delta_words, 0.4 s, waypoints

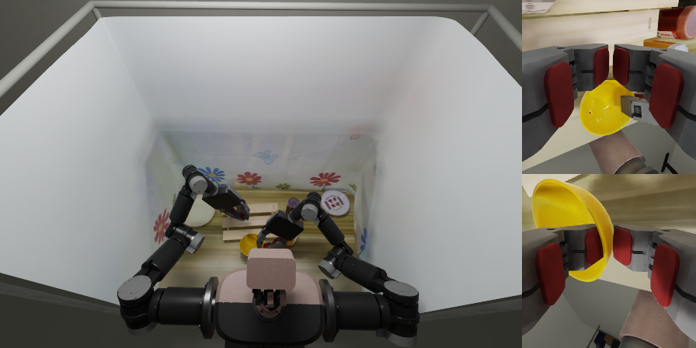R -1 1211 391, -52 83 -21, 85 45 -28, 14. L -79 1130 518, 47 88 -5, 88 -47 -9, 15. Camera 1314, 0 82 57, 100 0 0

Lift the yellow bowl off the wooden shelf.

R left 2 near 5 ccw 1 close 1 L right 0 tipaway 0 close 1
